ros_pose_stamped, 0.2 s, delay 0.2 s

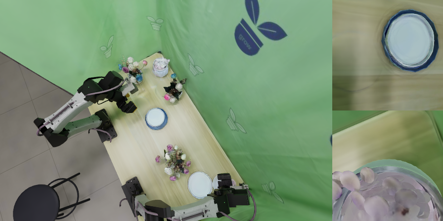R 445 -395 117, 42 -16 -89, -35 -94 0, 89. L 212 225 187, 46 -26 -85, 7 -94 33, 93. Camera 251 -92 1035, 11 21 -97, 88 -47 0
right_pose: {position: {x: 0.4449, y: -0.3954, z: 0.1170}, orientation: {x: 0.958, y: -0.172, z: 0.226, w: 0.040}}
right_gripper: {position: 0.0892}
left_pose: {position: {x: 0.2117, y: 0.2246, z: 0.1873}, orientation: {x: 0.958, y: 0.076, z: 0.230, w: 0.155}}
left_gripper: {position: 0.0928}

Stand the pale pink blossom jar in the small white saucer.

right_pose: {position: {x: 0.3926, y: -0.3688, z: 0.1487}, orientation: {x: 0.948, y: -0.174, z: 0.261, w: 0.044}}
right_gripper: {position: 0.0595}
left_pose: {position: {x: 0.2118, y: 0.2246, z: 0.1875}, orientation: {x: 0.958, y: 0.076, z: 0.230, w: 0.155}}
left_gripper: {position: 0.0939}
